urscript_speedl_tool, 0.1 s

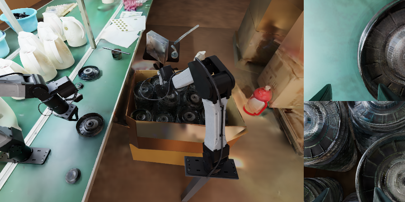R 52 672 656, -24 79 56, 95 8 29, 38. L -377 607 423, 6 98 17, 94 0 -33, 39. Camera 672, 0 76 65, 100 0 0

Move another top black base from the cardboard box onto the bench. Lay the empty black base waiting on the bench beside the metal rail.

speedl(in_tool([-0.044, 0.011, 0.098, -0.05, -0.01, 0.01]), a=5) # right
rq_move(157) # right
speedl(in_tool([0.035, 0.010, 0.075, -0.01, 0.02, 0.00]), a=5) # left
rq_move(156) # left
